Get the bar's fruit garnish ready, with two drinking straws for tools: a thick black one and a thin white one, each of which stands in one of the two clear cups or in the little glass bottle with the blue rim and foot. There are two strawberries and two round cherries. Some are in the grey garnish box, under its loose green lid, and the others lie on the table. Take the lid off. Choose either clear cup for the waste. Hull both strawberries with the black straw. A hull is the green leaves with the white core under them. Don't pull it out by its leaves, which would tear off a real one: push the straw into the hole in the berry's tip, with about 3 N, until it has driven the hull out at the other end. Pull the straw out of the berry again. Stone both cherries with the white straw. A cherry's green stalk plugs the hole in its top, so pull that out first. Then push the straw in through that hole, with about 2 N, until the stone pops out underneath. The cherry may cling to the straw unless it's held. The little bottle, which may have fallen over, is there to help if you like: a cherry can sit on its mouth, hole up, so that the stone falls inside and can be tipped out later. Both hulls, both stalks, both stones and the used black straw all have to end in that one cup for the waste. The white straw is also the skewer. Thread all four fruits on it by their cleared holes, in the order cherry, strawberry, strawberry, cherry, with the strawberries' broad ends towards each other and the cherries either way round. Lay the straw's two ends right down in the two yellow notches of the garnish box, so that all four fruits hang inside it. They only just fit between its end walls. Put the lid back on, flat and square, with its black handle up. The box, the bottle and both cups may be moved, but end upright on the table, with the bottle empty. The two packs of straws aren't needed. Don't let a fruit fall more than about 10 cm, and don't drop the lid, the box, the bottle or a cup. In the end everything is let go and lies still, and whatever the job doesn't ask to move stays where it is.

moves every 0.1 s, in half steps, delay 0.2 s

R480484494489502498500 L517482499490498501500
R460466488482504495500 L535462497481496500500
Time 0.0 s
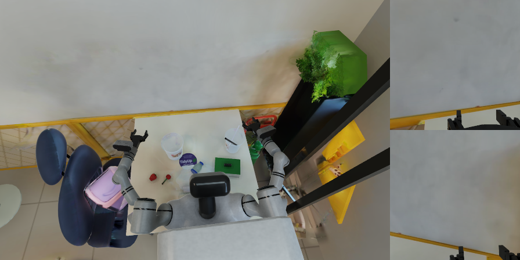C559 R578768430465527590593497537064e590758309 L415769412513526596599498488065e436760294

R440448475475504486500 L557448489471498505500
R431448463465506487500 L565448478461496505500e454470556
R433450449463504483500e519454599 L569448464458494509500e444454578
R438456438462506482500e514432619 L560456451457494510500
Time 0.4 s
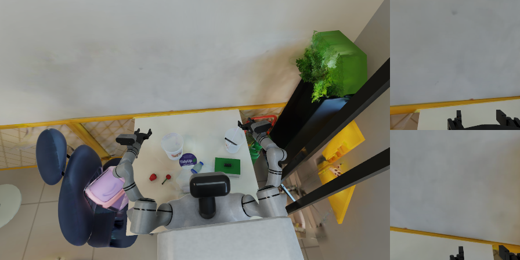C559 R567760424470547583595503532064e590755317 L427761409510547588599492493065e433756302

R450464427460506481500 L559466438458494506500
R452468419460506484500 L558470428458494506500
R462476408461506487500 L556478414456496505500
R466482402461504487500 L553482408457496503500
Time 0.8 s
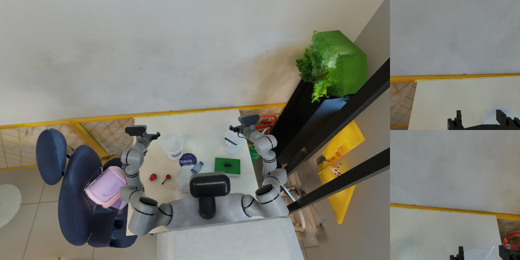C559 R555755408481574565597504524064e591739338 L440755395503573568600493502065e424741320

R477488392458506487500e568350554 L538488394456496505500
R503492385457506482500e547356538 L523490384456496509500e444356521
R506490387462506485500 L521492383458496506500
R508492386463506488500 L522492381462496504500
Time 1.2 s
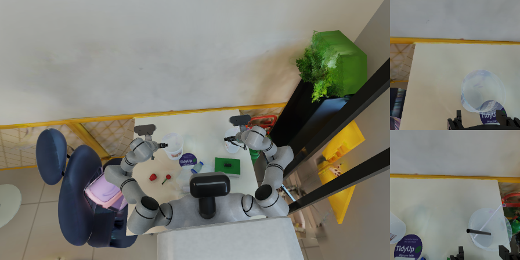C559 R549754384490592538598503518064e593717351 L450754373500592539599495509065e416718331

R510496404468504491500e504440505 L516496398469498504500e495438504
R510496426476502494500 L510496418475500503500e494452498
R506498461488504497500 L504498457487498501500
R502498489e503488499 L501498491
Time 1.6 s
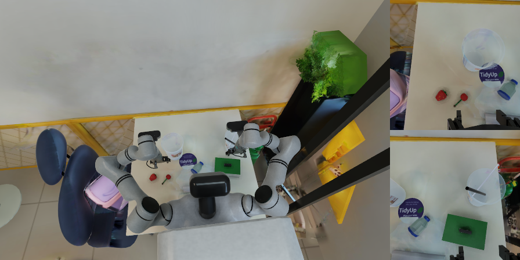C559 R551753364497599516599501513064e594704354 L454753351498599516599500513065e414703333

Re506490499
hold
hold
hold
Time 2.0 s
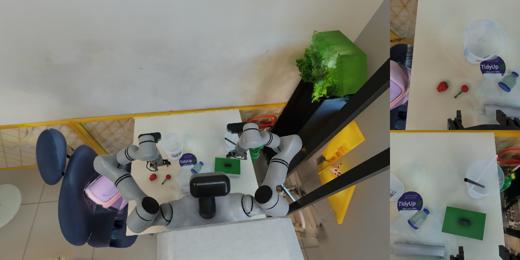C559 R551753362498599515599500513064e595702354 L454753350498599515599500513065e413701333

R480522506497510505482
R459544512495518508482
R433572519490528512488e486530503
R414588523486536517500e481534504
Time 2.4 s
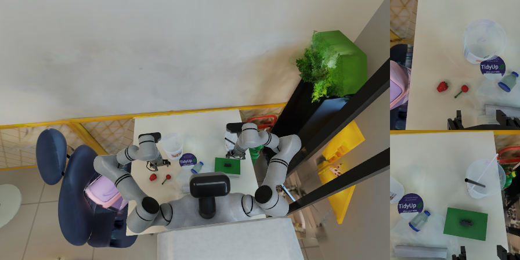C559 R547757364496599514600503506048e593705354 L454753350498599515599500513065e413701333

R408590528488540518500
R407590526487538516500
R407592523483536515500
R408594521483538515500
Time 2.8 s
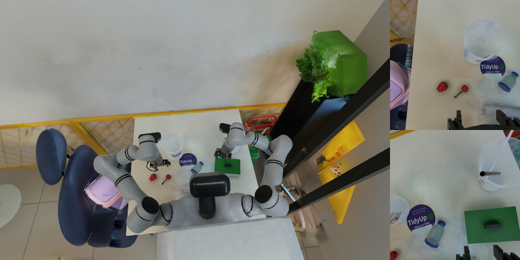C559 R529775370487599507596514477046e587714355 L454753350498599515599500513065e413701333

R413600517480542516500
R416604512477544516500
R446586503481534511500
R467568493487520506500
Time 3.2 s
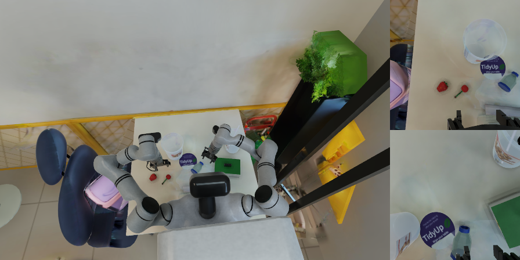C559 R511796375477597499582519446046e577725353 L454753350498599515599500513065e413701333

R484536495493510503500
R494512494
hold
hold
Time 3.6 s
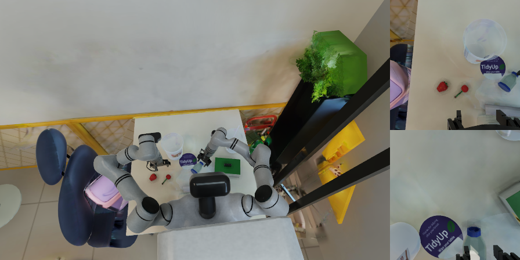C559 R507804375474596496576518438046e573731351 L454753350498599515599500513065e413701333

hold
R502510508
R507520519
R509526523
R509526523
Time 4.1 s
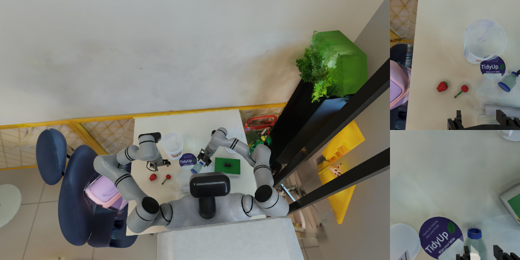C559 R508806377474596496576518438046e573731351 L454753350498599515599500513065e413701333

R500530512
R492530502
R492520495
R495518497
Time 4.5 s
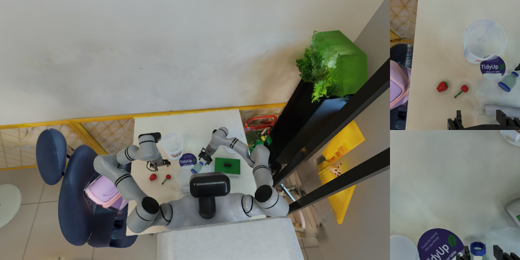C559 R508812379473596496576518437046e572732350 L454753350498599515599500513065e413701333

R497520498
R497518498
R498516499
R498512499
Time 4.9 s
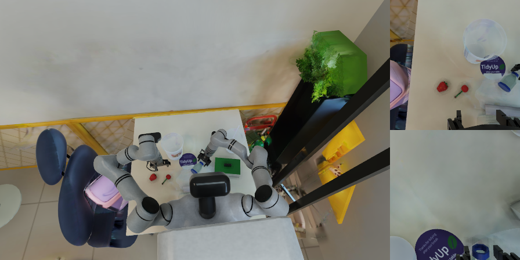C559 R507815379473596496576518437046e570733350 L454753350498599515599500513065e413701333

R498512499
R498514499
R497512498
R499508497
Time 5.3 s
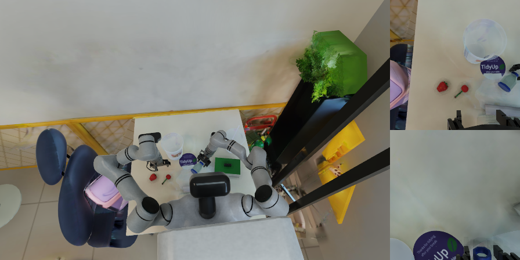C559 R507818379473596496576518437046e569734349 L454753350498599515599500513065e413701333

hold
R500502500500500500460
R500502500500500500460
R501502498500500500468
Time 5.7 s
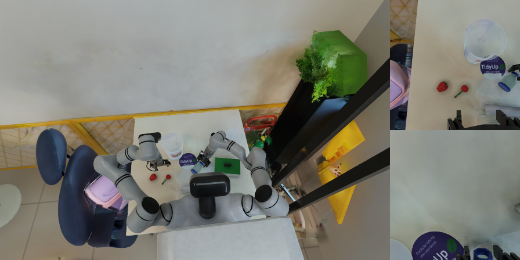C559 R507818379473596496576518437033e569735349 L454753350498599515599500513065e413701333

R501502498500500500470
R501500498501500498470
R501500498501500498470
hold
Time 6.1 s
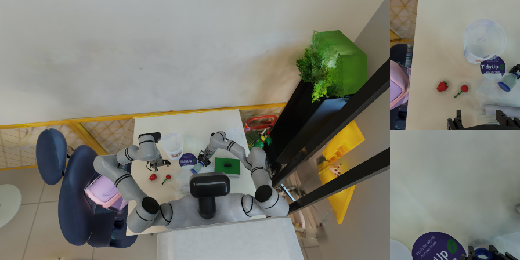C559 R507818379473596496575518437031e569735349 L454753350498599515599500513065e413701333

hold
hold
hold
hold
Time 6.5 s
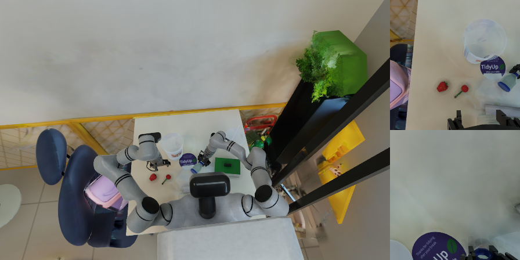C559 R507818379474596496576518437031e569735349 L454753350498599515599500513065e413701333

R501482498
R501462498
R496448507510486511490
R491444511520472520490
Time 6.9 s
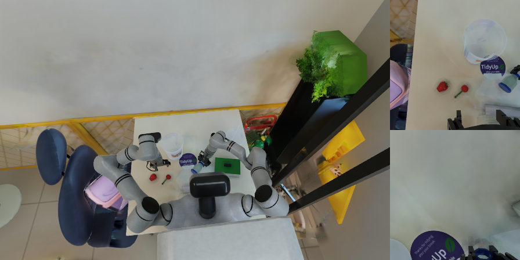C559 R507816378475597496576517437031e571735349 L454753350498599515599500513065e413701333

R490458508527464525490
R482466505531458530490
R474470500534458529490
R467472495537458527490
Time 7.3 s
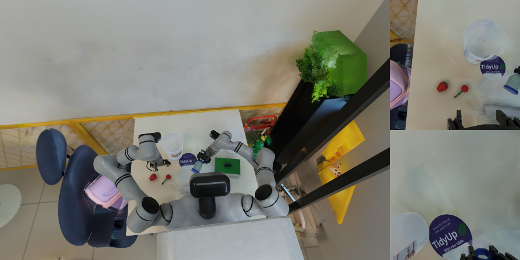C559 R504806379458591504585541467031e581736346 L454753350498599515599500513065e413701333

R458474492540458526490
R456474491540462526490
R452474486543462526490
R452476483544464524490
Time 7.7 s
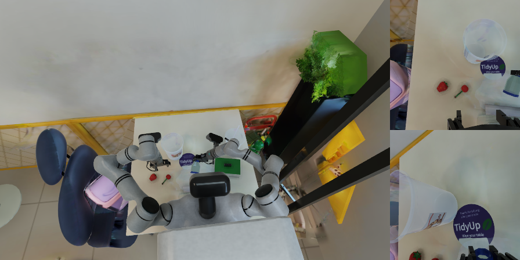C559 R496801377439578513580560510031e590741339 L454753350498599515599500513065e413701333

R448478478545466522490
R445478478548468522490e504534453
R446478477550470523490e502532453
R447480475550472523490
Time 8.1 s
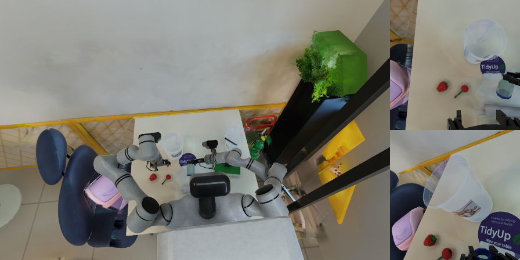C559 R486797373424562519562558553031e594746331 L454753350498599515599500513065e413701333

R455486478551478521490
R464494486552482519490
R475502491541486514490
R492500512528498511490
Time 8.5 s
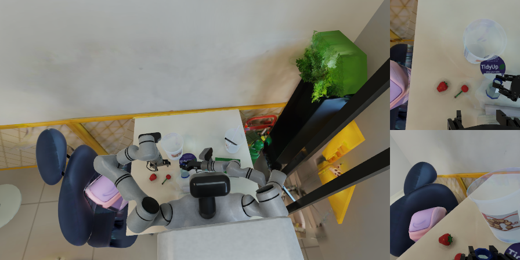C559 R474794365411541522538536585031e594751323 L454753350498599515599500513065e413701333

R487502506535496516490e442576376
R480510490542492520490e412574364
R478510486550492523490e399554391
R485510493531498518490e429528440
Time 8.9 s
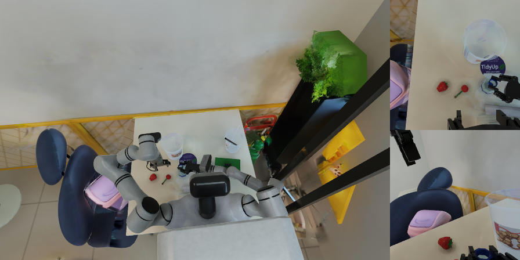C559 R473796366408528525529510595031e588757313 L454753350498599515599500513065e413701333

R491512496510502511490e460512477
R496508502497502505490
R501504506
R501502506
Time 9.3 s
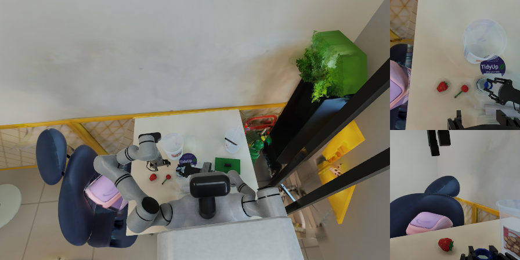C559 R471798364405518527527498596031e578762304 L454753350498599515599500513065e413701333

R502502504
R503502507
R501502506
R502502504
R502502504
R504502505
R502502504
R501502506
R501502506
R502502504
R502502504
R504502505
R504502505
R502502504
R502502504
R501502506
R501502506
R502502504
R502502504
R504502505
R504502505
R502502504
R502508504
R502514504
R503516507
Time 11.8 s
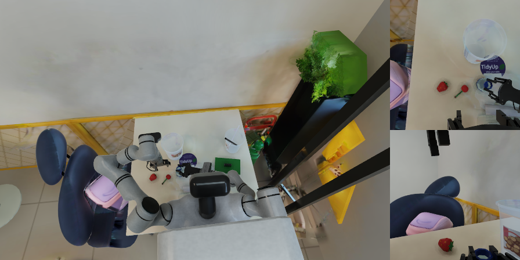C559 R471798364405518527527498596031e577762304 L454753350498599515599500513065e413701333

R501514506
R499510504e507496514
R499508504e511496517
R507510507498502499518
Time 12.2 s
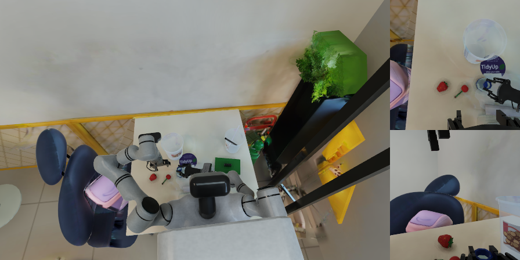C559 R470801364405517527527499596031e577762304 L454753350498599515599500513065e413701333

R507510507498504499518
R504506505498502499515
R504506505
R504504505
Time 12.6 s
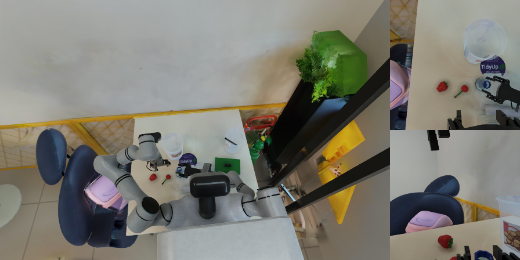C559 R470801364405517527527499596047e577762306 L454753350498599515599500513065e413701333

R504506505
R504506505
R504504505
R504504505
R504504505
R504504505
R504504505
R502504504
R502504504
R503504502
R503504502
R504504505
R502504504
R503504502
R505504503
R504504505
R502504504
R503504502
R503504502
R502504504
R502502504
R503504502
R502504504
R502502504
R503504502
R503504502
R502502504
R511486502
R517468499
R523460501514492485500
